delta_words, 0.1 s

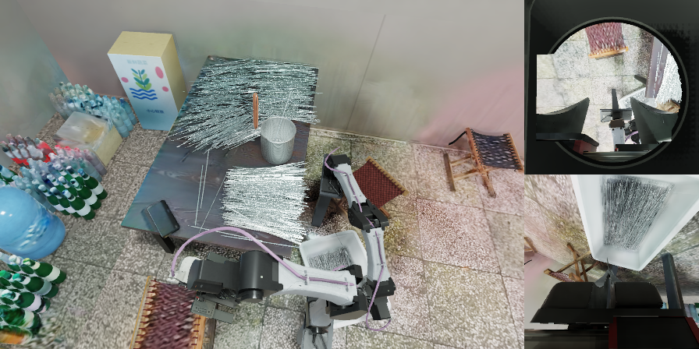R 422 1275 337, 19 96 22, -92 26 -31, 2. L -98 788 176, -47 87 12, 22 -2 98, 87. Camera 1594, 0 82 57, 100 0 0

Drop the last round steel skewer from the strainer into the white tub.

R left 1 down 1 away 2 tipaway 0 close 2 L right 0 tipaway 0
